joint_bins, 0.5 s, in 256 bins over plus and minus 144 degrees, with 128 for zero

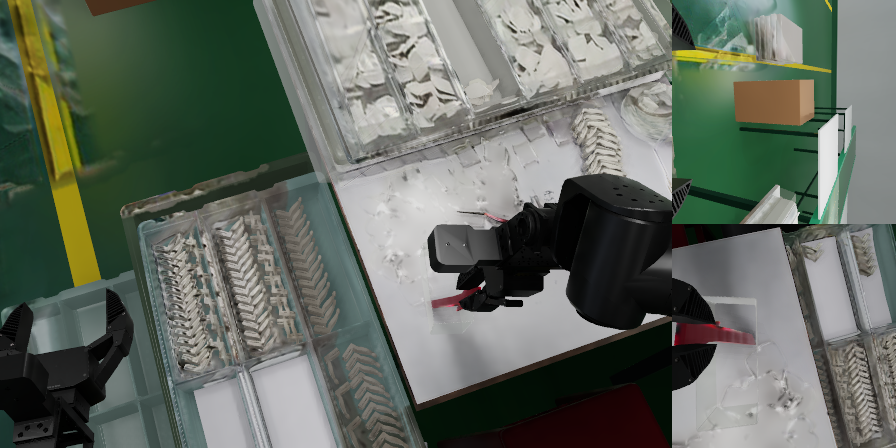R joints 80 -99 -80 -138 -41 65 49, 344 -266 78, 6 24 -97, 97 -24 0, 16. L joints 2 7 9 -157 15 77 -3, 474 223 187, 95 -15 -28, -15 -99 2, 94. Camera 136 -1 969, 38 -13 -92, -32 -95 0

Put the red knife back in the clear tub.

128 128 128 128 128 128 128 150 128 128 128 128 128 128 128 255
